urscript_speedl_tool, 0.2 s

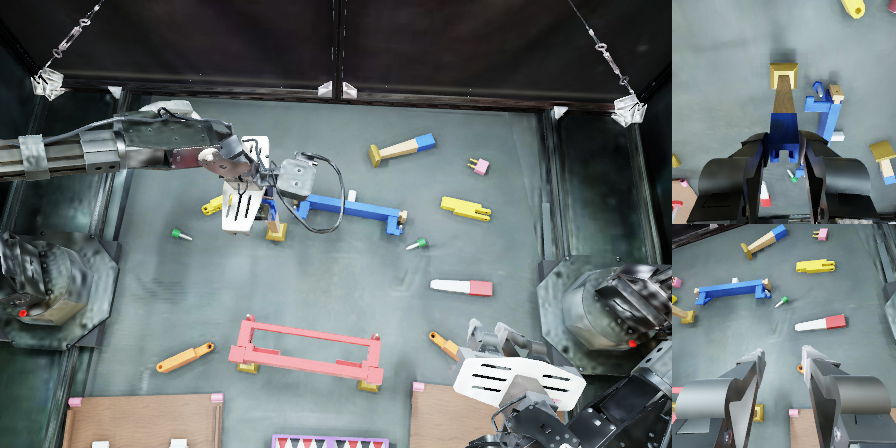R 206 674 106, -10 75 65, 96 26 -14, 28. L -99 793 317, 30 95 -3, 14 -1 99, 22. Camera 924, 1 94 35, 100 -1 0

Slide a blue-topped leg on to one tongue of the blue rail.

speedl(in_tool([0.000, 0.000, 0.000, 0.00, 0.00, 0.00]), a=5) # right
rq_move(145) # right
speedl(in_tool([0.000, 0.000, 0.000, 0.01, 0.00, 0.00]), a=5) # left
rq_move(255) # left
